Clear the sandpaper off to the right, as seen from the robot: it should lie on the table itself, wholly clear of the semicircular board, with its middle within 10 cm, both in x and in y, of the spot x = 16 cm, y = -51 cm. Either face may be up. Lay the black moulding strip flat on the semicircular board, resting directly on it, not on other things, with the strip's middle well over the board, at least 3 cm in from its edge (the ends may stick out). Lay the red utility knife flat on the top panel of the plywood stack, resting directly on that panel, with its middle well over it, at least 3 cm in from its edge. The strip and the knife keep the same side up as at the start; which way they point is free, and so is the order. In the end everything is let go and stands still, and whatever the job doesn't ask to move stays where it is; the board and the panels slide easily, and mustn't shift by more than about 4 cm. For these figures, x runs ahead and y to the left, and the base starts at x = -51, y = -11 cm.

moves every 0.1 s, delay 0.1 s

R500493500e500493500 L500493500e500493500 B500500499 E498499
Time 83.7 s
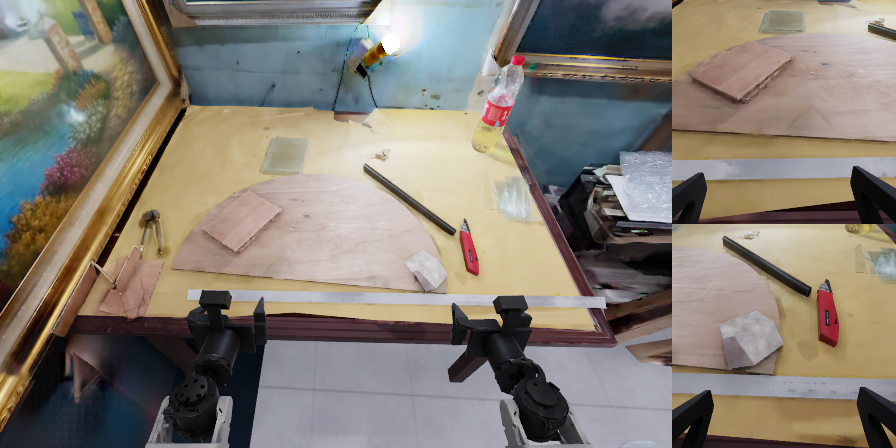C551 R572655325499537593600500501090e569643166 L454653326504535593600498497089e456644167 E500551

R501486500e500486500 L500486500e498486500
R501480500e500480500 L500480500e497480500
R501477500e500477500 L501477500e498477500
R500477500e499477500 L501476500e499477500
R500477500e500477500 L500476500e499477500
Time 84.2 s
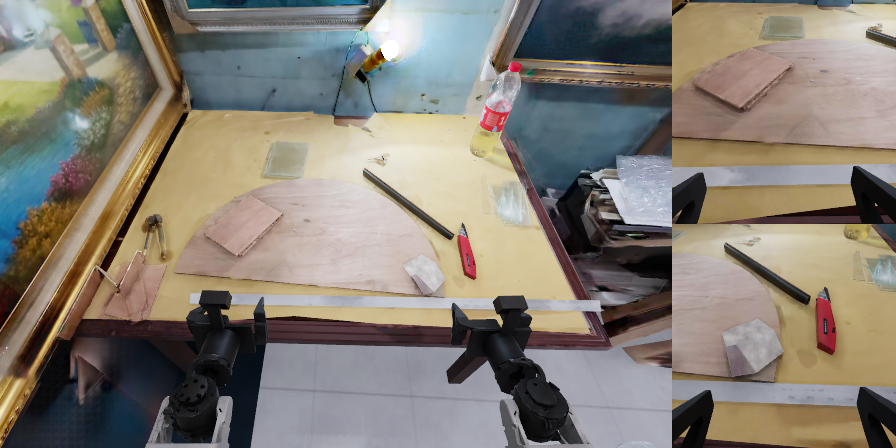C551 R570651327498537593600500503090e569640168 L452649327502535593600498498090e456640168 E500551

R500477500e500477500 L500477500e498477500
R500477500e500477500 L500477500e498477500
R500477500e500477500 L500476500e499477501
R500477500e500477500 L500476501e499477501
R500477500e500477500 L501477501e498477501
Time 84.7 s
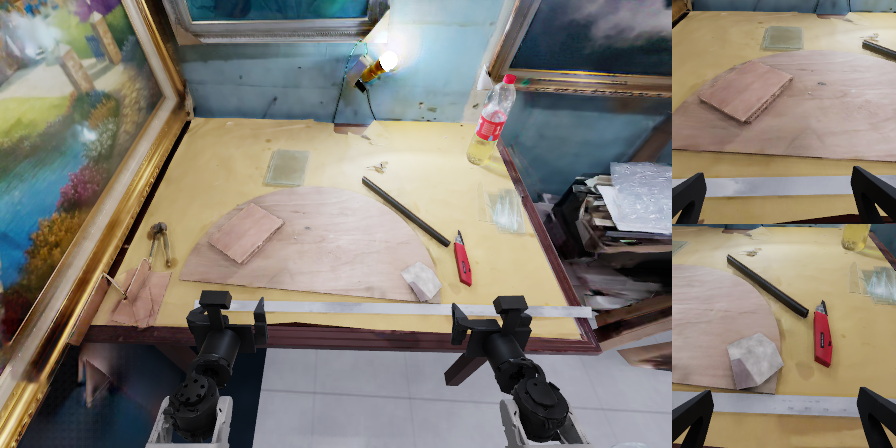C551 R576659323497537593600500504090e577648164 L458657321502535593600498499090e464648162 E500551

R500477500e500477500 L501477500e498477500
R500477500e500477500 L500477500e499477500
R500477500e500477500 L500477500e499477500
R501477500e500477500 L500476500e498477500
R500477500e500477500 L500477500e498477500
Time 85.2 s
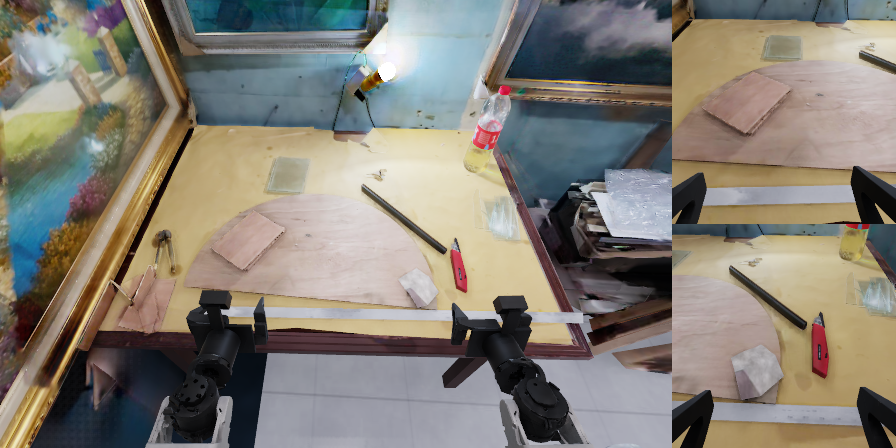C550 R573654326498537593600500502090e570642167 L454651327503535593600498497090e457642168 E500551

R500477500e500477500 L501477500e498477500
R500476500e500477500 L501476500e499477500
R500476500e500477500 L500476500e499477500
R500477500e500477500 L500477500e499477500
R500477500e500477500 L501477500e498477500
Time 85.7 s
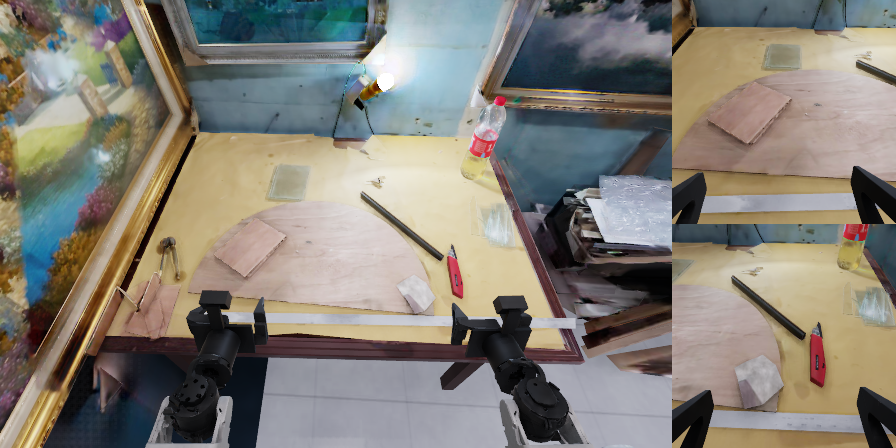C551 R573653324499537593600500502090e570642165 L455651326503535593600498497090e457643166 E500551

R500481500e500481500 L501481501e498481501
R500488500e500488500 L500487501e498488501
R501495500e500493500 L500494500e499493500
R501497500e500495500 L500497500e499494499
R500497500e500495500 L500498500e499495500
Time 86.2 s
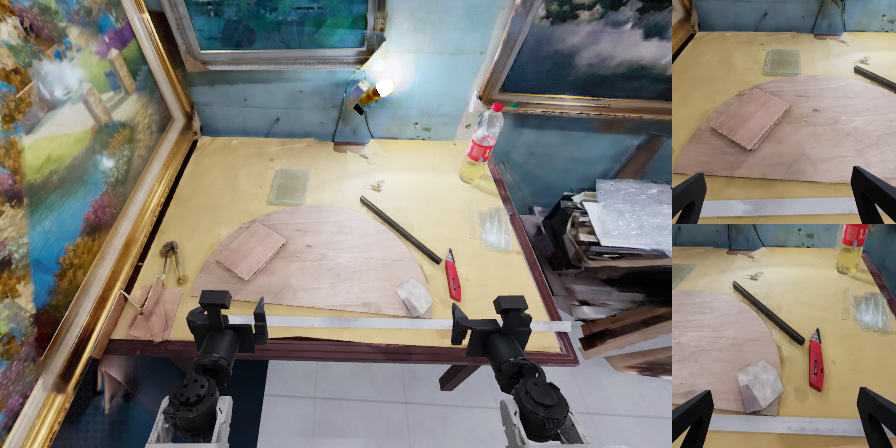C550 R572655326499537593600500502090e569643168 L454652327503536593600498497090e456644169 E500551

R500497500e499495500 L500498500e498495500
R500497501 L501497500
R500497501 L500498500
R500498500 L500498500
R500498500 L500498500
R500498500 L500498500
R500498500 L500498500
L500498500
R500498500 L500498500
R500498500 L500498500
hold
L500498500
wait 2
B503502505
B506505511
B509507515
B511509517
B512509518
B512509519
B512509519
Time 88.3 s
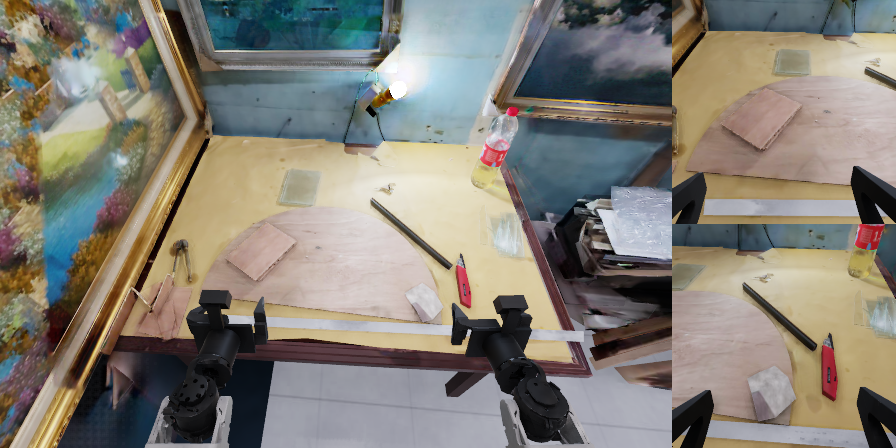C551 R574655326498537593600500502090e571644167 L455653327503536593600498497090e458644168 E500551

R500498500 B512509519
B512509519
B512510518
B512510518
B512510518
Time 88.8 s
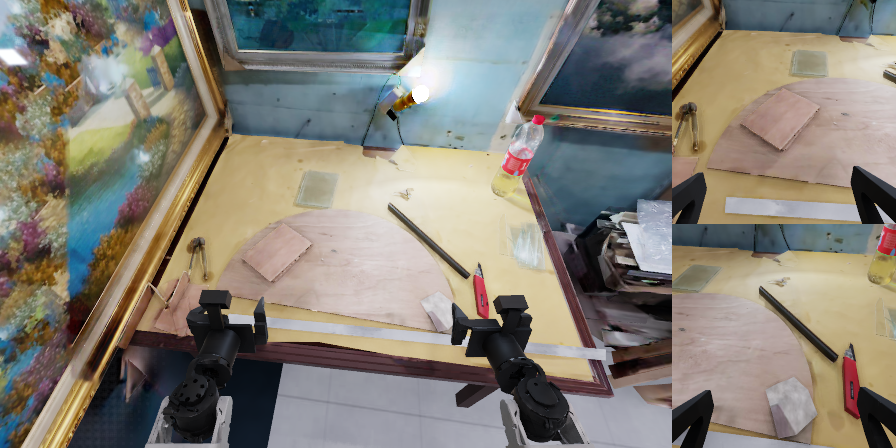C551 R572655326498537593600500502090e570643167 L454652327503536593600498497090e457644168 E500551

B512509518
B512509519
B512509519
B512509519
B513510519
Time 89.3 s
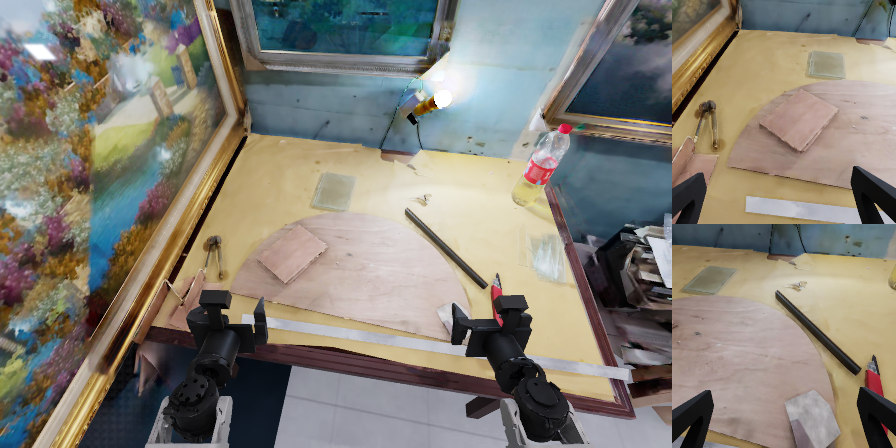C551 R572654325498537593600500502090e570642166 L454651326503536593600498497090e457643167 E500551

B513510518
B513510518
B512509518
B512509518
B512509519
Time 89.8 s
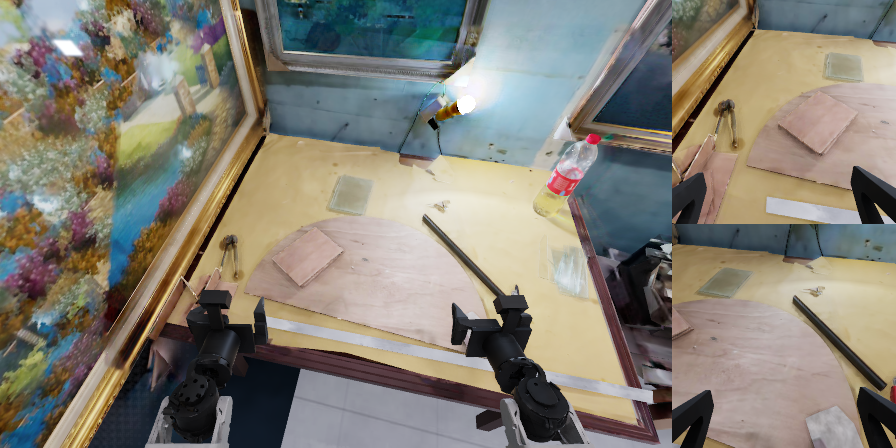C551 R571655326497537593600500504090e571644168 L453653325502536593600498499090e458644167 E500551

B512509519
B512509519
B512509518
B512509518
B513509518
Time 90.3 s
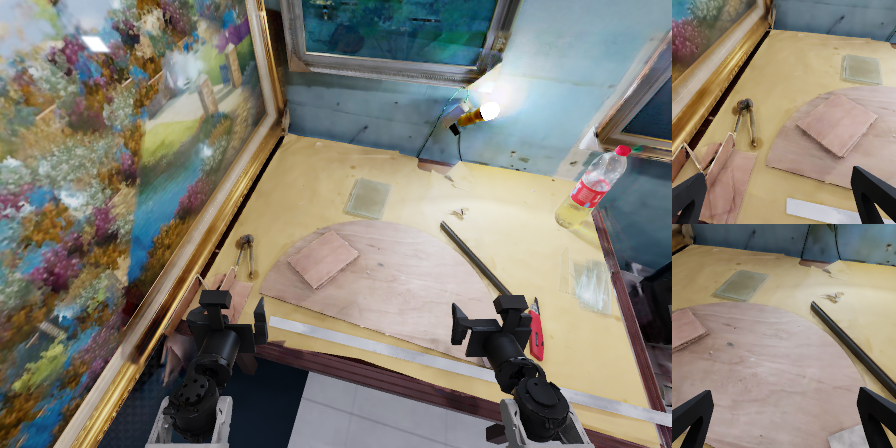C551 R572660324498537593600500503090e571648165 L454657324503536593600498498090e458649165 E500551

B513510518
B513510519
B512510519
B512509519
B509506513
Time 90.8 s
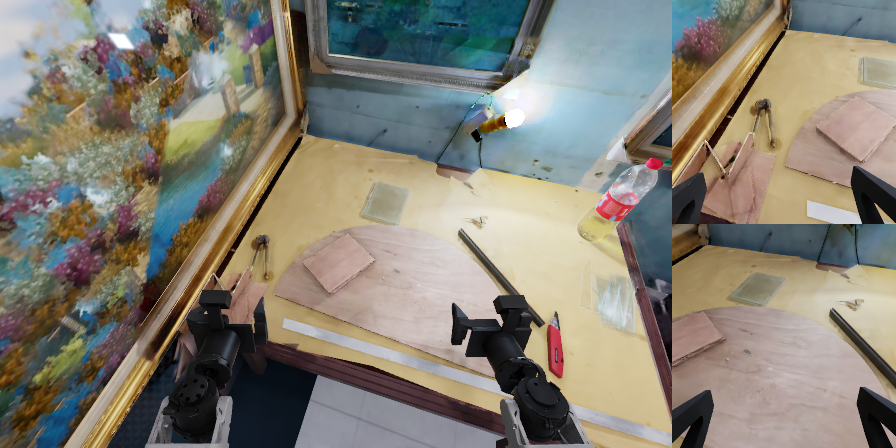C550 R571655324497537593600500503090e570644164 L453653323502536593600498498090e457644164 E500551

B506504507
hold
hold
hold
hold
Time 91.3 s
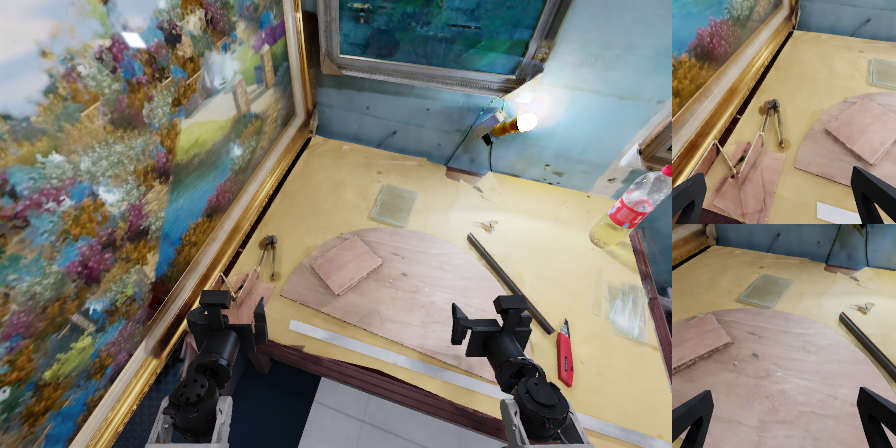C550 R573654327498537593600500502090e571643169 L454652327503536593600498498090e458643168 E500551

R505502504498499500500
R511506508497498499500
R522512516494497498494
R531518521492495497494
R540522528490494497491
R545525531488493497494
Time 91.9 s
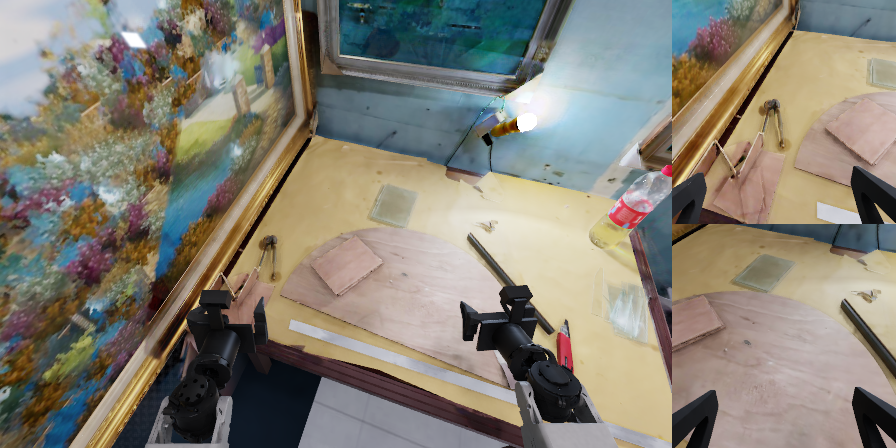C550 R580661332493547588600499509082e580645177 L454652327503536593600498498090e458643168 E500551

R549527534488493496491
R550526535488492495494
R550527534487492496491
R552527535487492496494
R554526536487493495491e558480554
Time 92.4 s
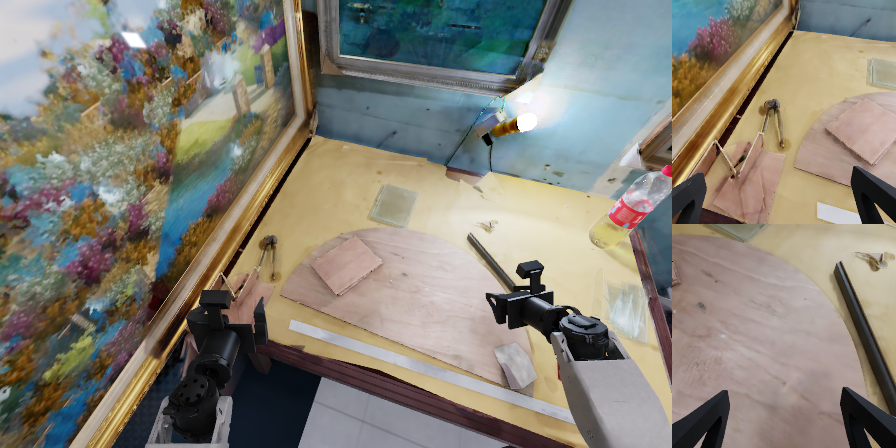C550 R602677347484566574597498523067e604645198 L454652327503536593600498498090e458643168 E500551

R553526536487492495494e555475556
R551525533487492496492e548473556
R554523533488494496495e540472557
R549516530491495496494e530475550
R541513527492496496500e522477546
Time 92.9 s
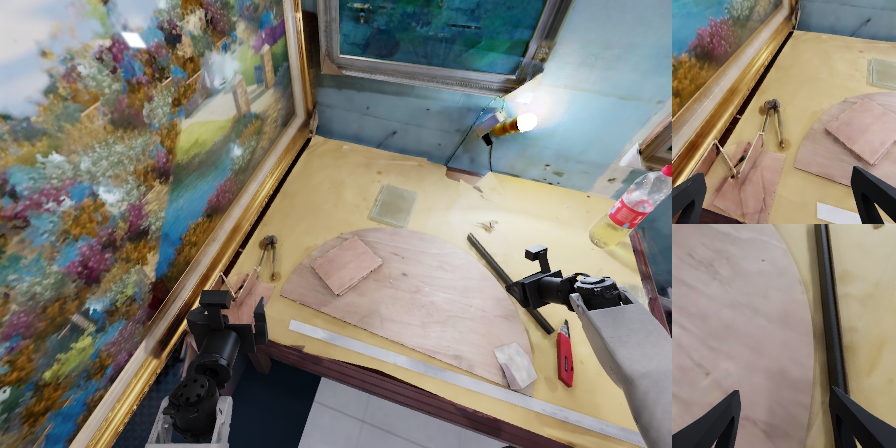C550 R621692360479580556593500536054e624636222 L454652327503536593600498498090e458643168 E500551

R531507520494498497500
R522502515497498498500
R513500509
R508502504498500499500
R504501501
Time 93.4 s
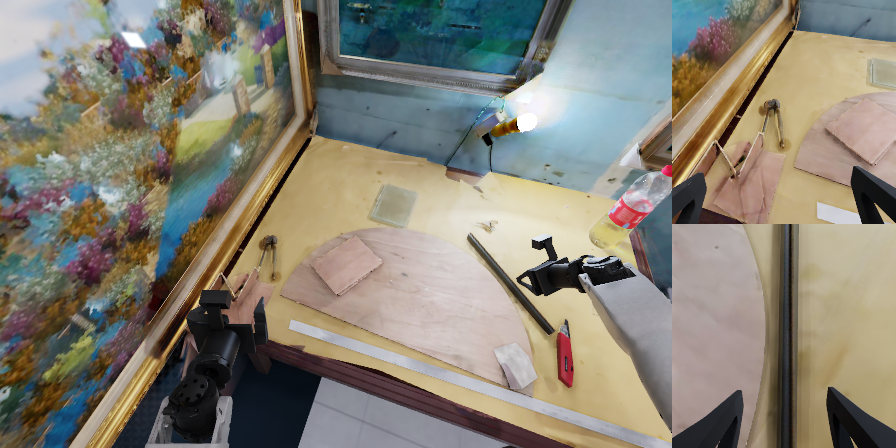C550 R632696368479585549592500540052e630630235 L454652327503536593600498498090e458643168 E500551

R502501499
R502498500
R503498500
R502499500
R502498500
R502498500
R502498500
R501498500
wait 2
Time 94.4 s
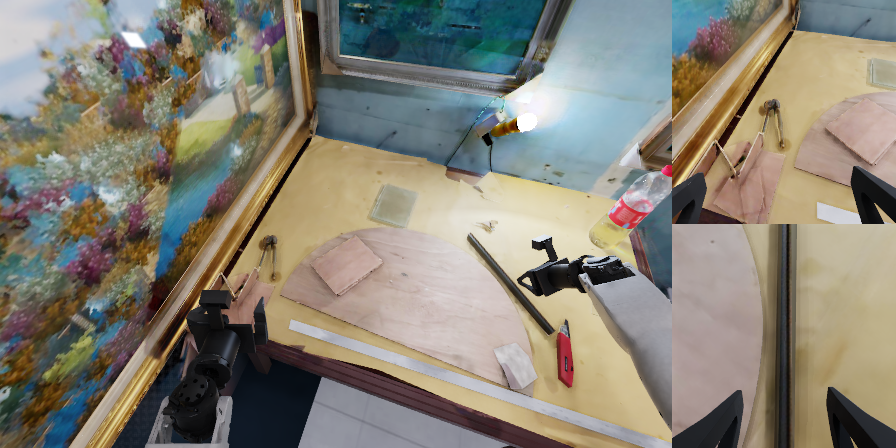C550 R632696368479585548592500540052e630630237 L454652327503536593600498498090e458643168 E500551

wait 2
R498504506
R496508511
R493515519
R488518524
R489513518
R491510514
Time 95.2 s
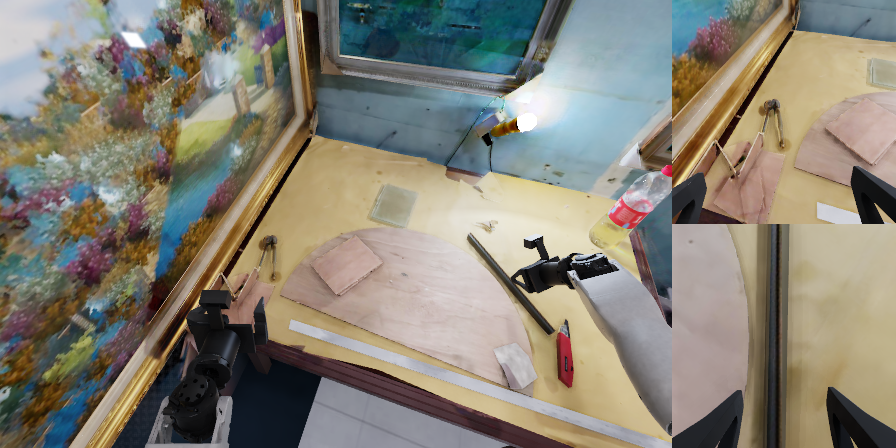C550 R632703374480586547592500540052e626630244 L454652327503536593600498498090e458643168 E500551

R494512511
R498514509
R496508507
R493507505
R495508503
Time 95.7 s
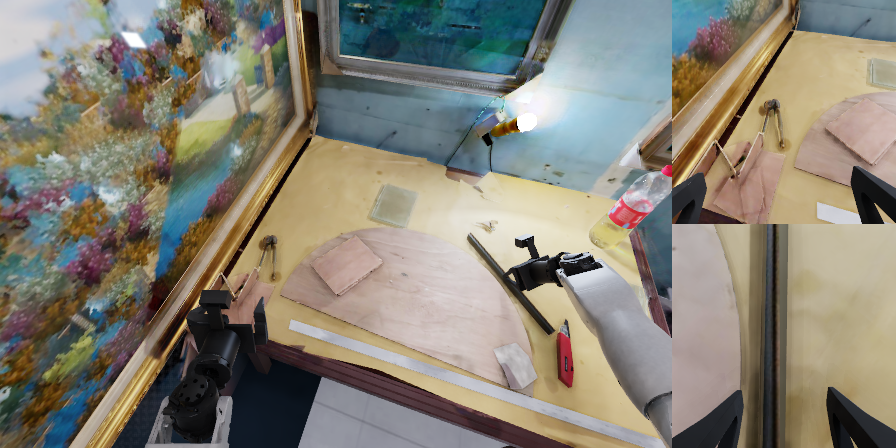C550 R630708378480586547592500540052e622631250 L454652327503536593600498498090e458643168 E500551

R497509501
R497508501
R497507502
R497507502 L500498500
R497505502
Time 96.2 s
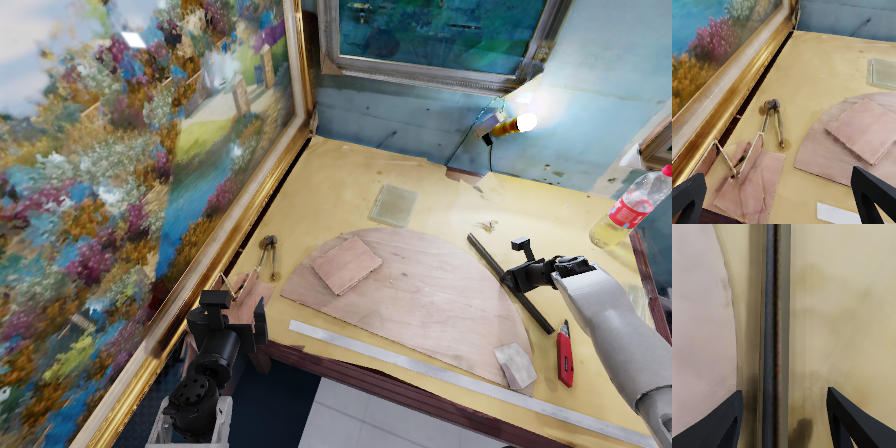C550 R630713378480586547592500540052e620631252 L454652327503536593600498498090e458643168 E500551

R496503502
R497500502
R497499501
R497499501
R497499501
R497499501
R498499500
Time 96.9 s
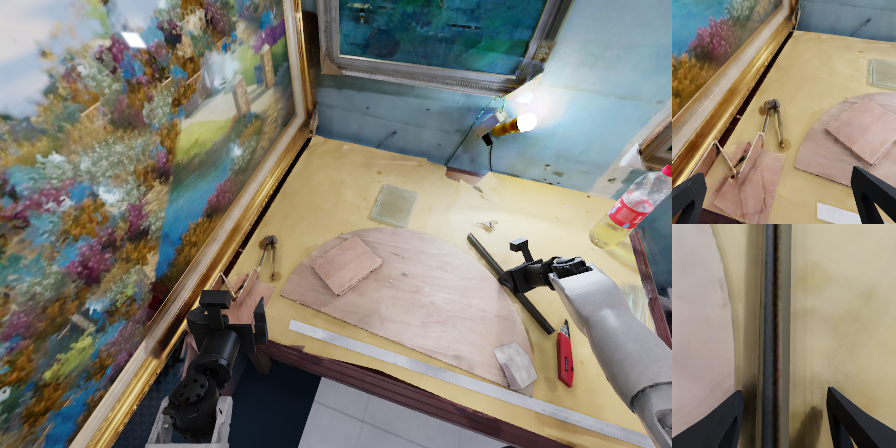C550 R630714379480586547592500540052e619631253 L454652327503536593600498498090e458643168 E500551

hold
hold
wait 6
R500498500500500500460
R500498500500500500460
R500498500500500500463
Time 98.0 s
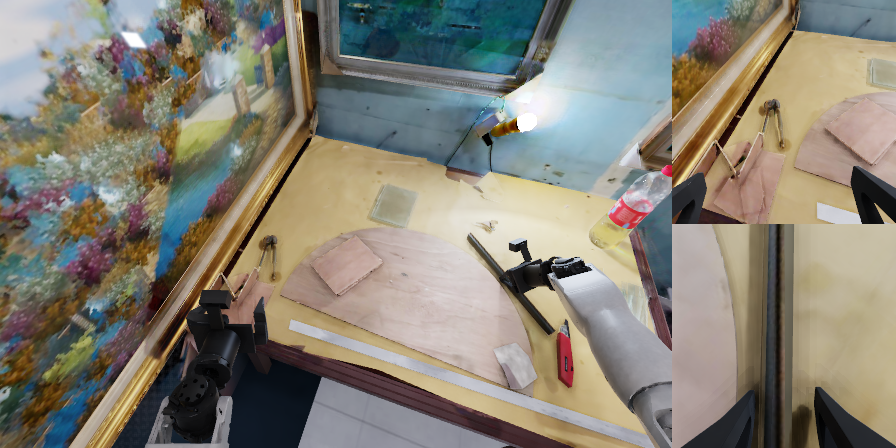C550 R629714379480586547592500540028e619631253 L454652327503536593600498498090e458643168 E500551

R500499500500500500481
R501498500500500500481
R500498500500500500481
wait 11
R500498500
hold
R500488500
R500478500
R489469498501502501490
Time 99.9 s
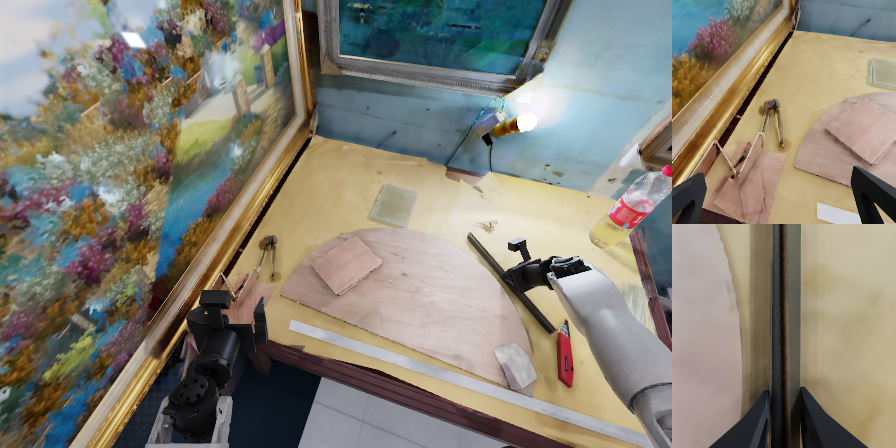C550 R628713379479586547592500540019e618632252 L454652327503536593600498498089e458643168 E500551

R487463495501506501490
R469477488500511502490
R452494482499514503490
R437507477499514505490
R428512475498513507490
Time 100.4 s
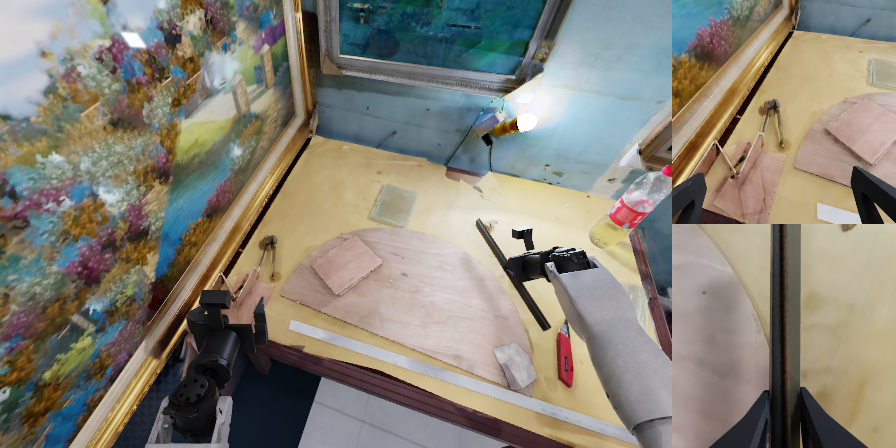C550 R620699376489585552598499521019e614638241 L454652327503536593600498498089e458643168 E500551

R436508479499515506490
R444503482500517505490e445520478
R454505488500514504490e457513484
R461513489500507504490e466508489
R480519493500503502490
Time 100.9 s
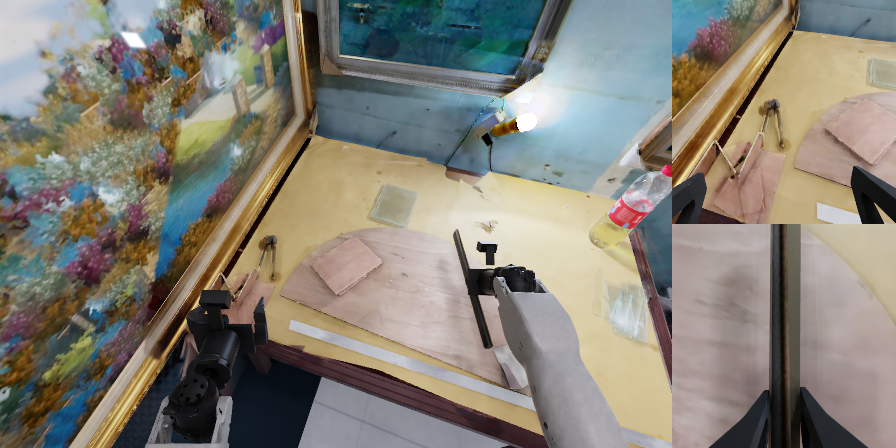C550 R594704368495585553600507500019e592648232 L454652327503536593600498498089e458643168 E500551

R495521496
R504516498
R504510500e509496502
R502504501e509496502
R503498502
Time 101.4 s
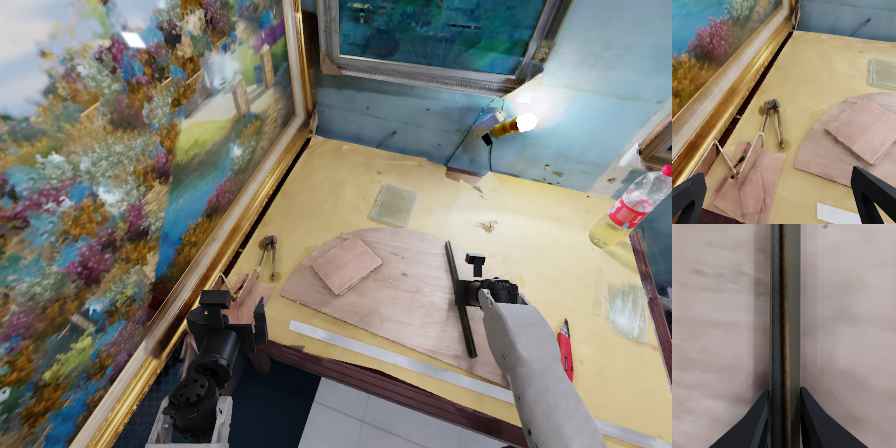C550 R591713366495585552600508497019e588650230 L454652327503536593600498498089e458643168 E500551

R502497502
R501497501
R500497501
R500497501
R500497501
R500498501
R500498501
R500498501
R500498501
R500498500
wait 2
R500499500499500500527
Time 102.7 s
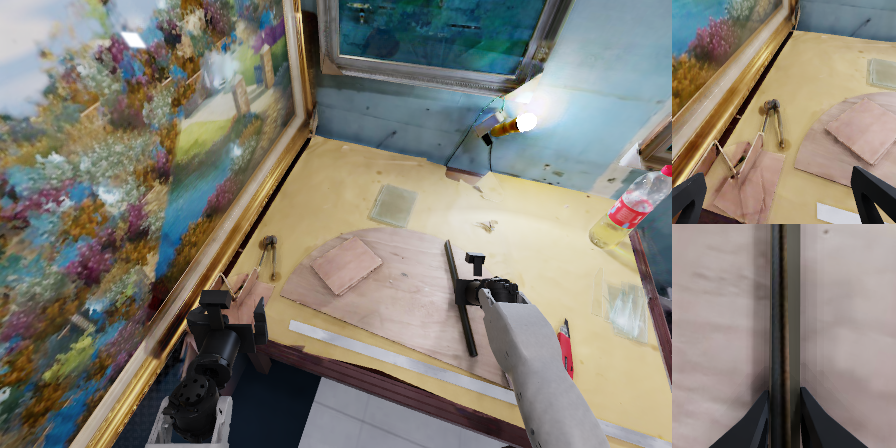C550 R591713366495585552600508498019e589649231 L454652327503536593600498498089e458643168 E500551

R500499500499500500527
R501498500500500500522
hold
hold
hold
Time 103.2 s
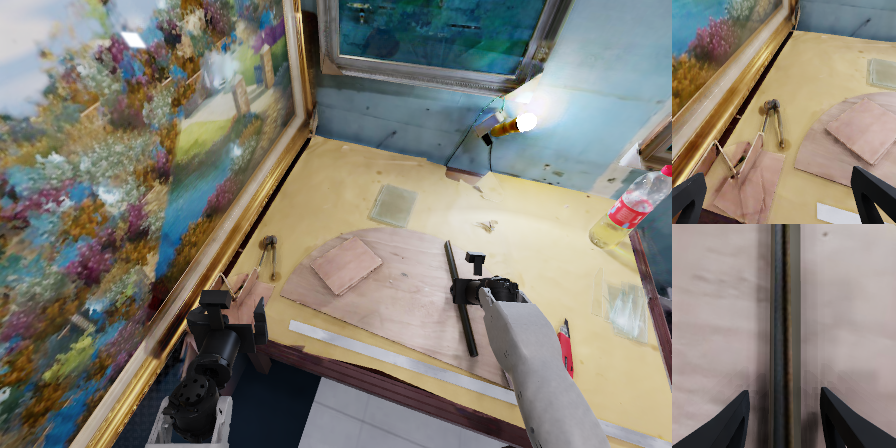C550 R591713367495585552600508498044e589649231 L454652327503536593600498498089e458643168 E500551

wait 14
R500489500
R500479500
R503462498
R506451496
R523459480501503498500
R543469462500506496500e558483461
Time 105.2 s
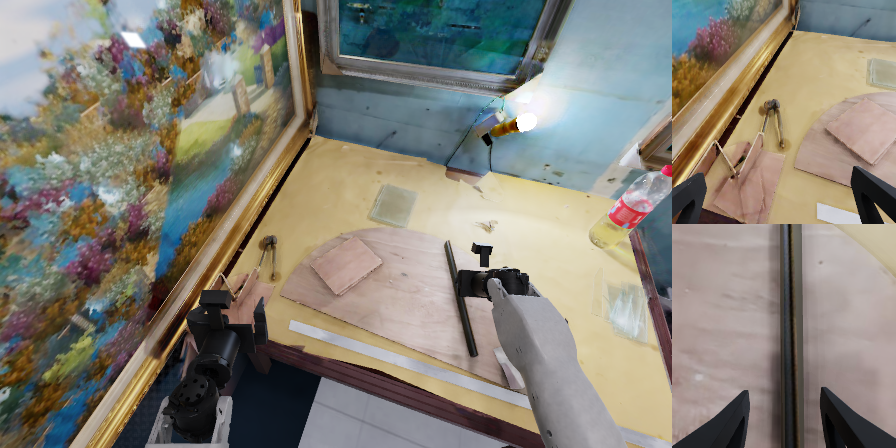C550 R591700366494585553599510497044e595648227 L454652327503536593600498498089e458643168 E500551

R556484446500509495506e548485446
R556497440500509496506e537485441
R550506440499509497506e529485443
R547507441499508497500e526482445
R546505443499508497500e525479447
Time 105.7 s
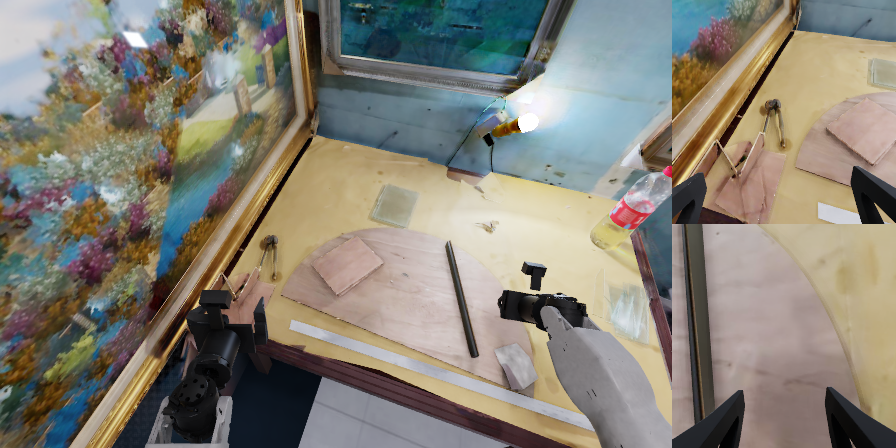C550 R615695345505584554598505482051e615642208 L454652327503536593600498498089e458643168 E500551

R549504443499508497500e524477449
R550502446500509497505e523475452
R545503449500508497505e520474455
R536504455499506497500
R529504461499505498500
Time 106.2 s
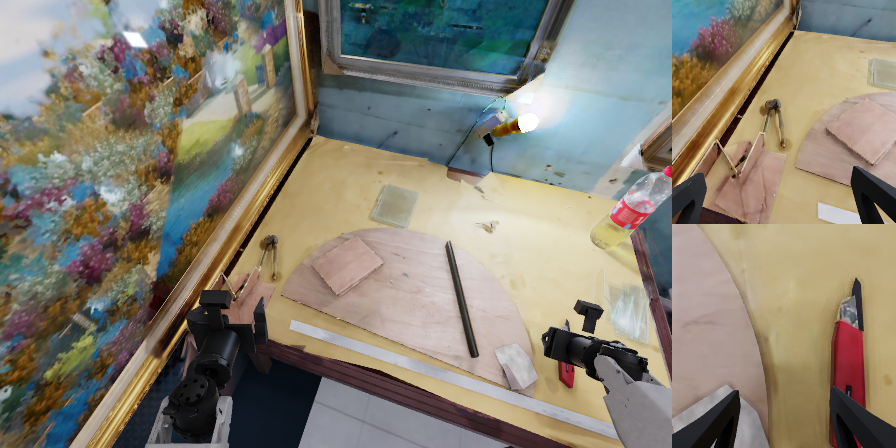C550 R637696322516583553595502469056e624633187 L454652327503536593600498498089e458643168 E500551

R520502473499504499500
R512501482500503500500e514482486
R506499491e517483493
R506497494
R503497497
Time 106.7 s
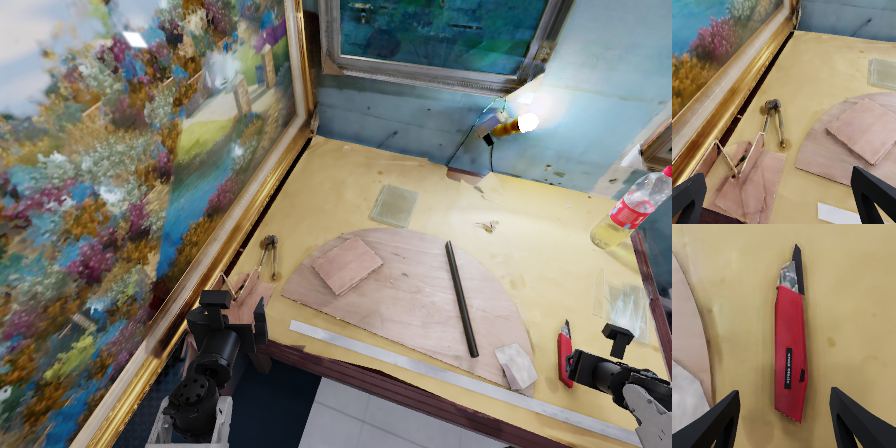C550 R646698312520583552593500464056e630626178 L454652327503536593600498498089e458643168 E500551

R499498499
R499498500
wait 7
R501503505
R503508510
R507514519
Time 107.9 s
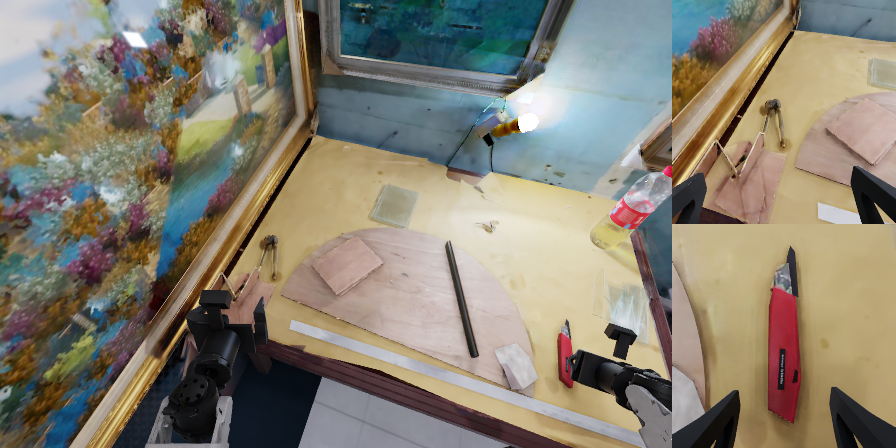C550 R646698312520583552593500464056e631625179 L454652327503536593600498498089e458643168 E500551

R510515525e508503529
R509508520e509500522
R509505517
R509508514
R506513512
